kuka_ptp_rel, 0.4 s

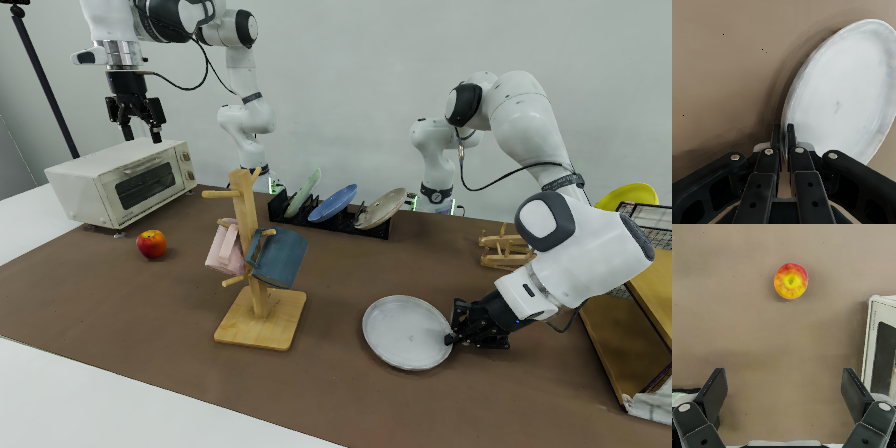R joints 2 -2 2 -103 1 104 7, 567 -356 308, 6 2 -100, -6 -100 -3, 88. L joints 15 50 -7 -70 -28 107 26, 724 427 16, -2 -55 -83, -3 -83 55, 7. Camera 1190 318 529, -83 -23 -51, -27 96 0

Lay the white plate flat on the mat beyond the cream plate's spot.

L: PTP_REL {A1 -0.07, A2 0.04, A3 0.07, A4 0.06, A5 -0.07, A6 -0.04, A7 0.01}
L: GRIP(0.3)
